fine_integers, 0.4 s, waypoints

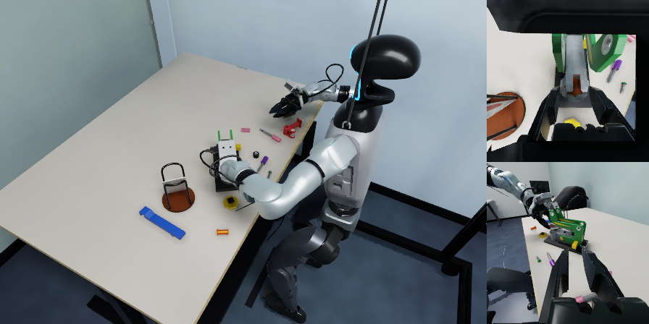R 273 -109 143, 44 88 -17, 89 -45 0, 20. L 301 138 80, 44 -58 -68, -79 -61 1, 46. Camera -94 711 843, 35 -59 -73, -86 -52 1
27291,-10888,14345,-16993,-10500,-14258,1968,30139,13766,8022,23334,-11341,10060,4567

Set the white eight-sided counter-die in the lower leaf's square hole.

27301,-10875,14346,-16996,-10494,-14267,1972,30578,13019,7595,23403,-11275,10016,37
